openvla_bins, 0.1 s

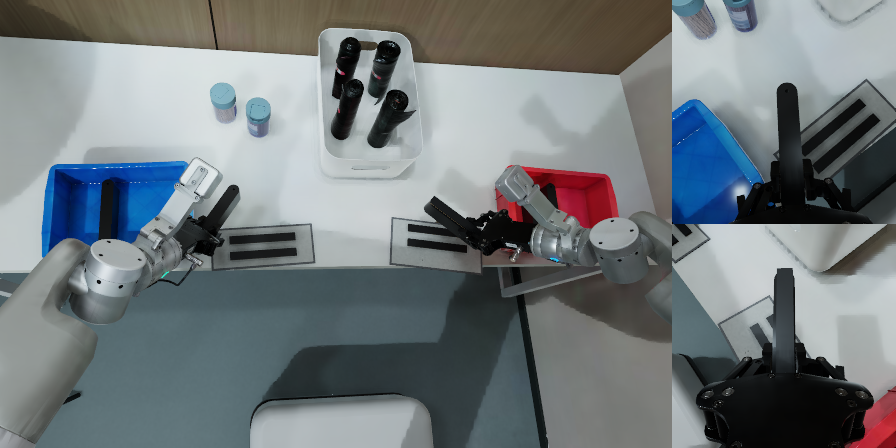R 252 8 837, -60 -13 79, 59 -74 32, 21. L -220 4 758, 16 -25 95, 87 50 -2, 21. Camera 875, 15 -29 -94

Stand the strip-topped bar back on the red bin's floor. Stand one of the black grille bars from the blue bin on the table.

144 128 129 125 133 142 32 144 130 133 125 134 145 32
